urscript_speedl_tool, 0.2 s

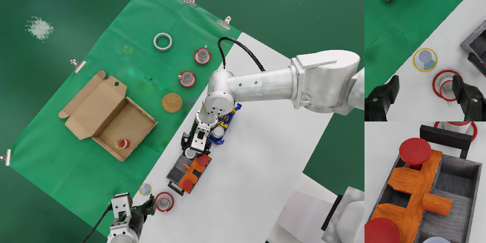R 44 813 -11, -16 87 -47, -95 0 32, 54. L -150 726 -184, -3 98 18, 98 0 19, 71. Camera 886, 0 99 15, 100 0 0

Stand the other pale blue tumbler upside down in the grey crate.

speedl(in_tool([0.021, -0.005, -0.035, 0.00, 0.00, 0.00]), a=5) # right
rq_move(139) # right
speedl(in_tool([0.000, -0.003, 0.040, 0.00, 0.00, 0.00]), a=5) # left
rq_move(99) # left
